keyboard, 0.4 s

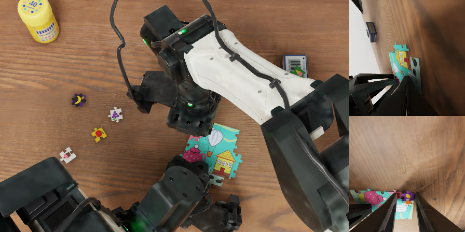R -8 835 351, -1 100 -1, 30 1 95, 30. L 0 838 271, 41 59 69, -32 81 -50, 0. Camera 850, -5 92 40, 100 5 0

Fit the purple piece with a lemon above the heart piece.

R> s1
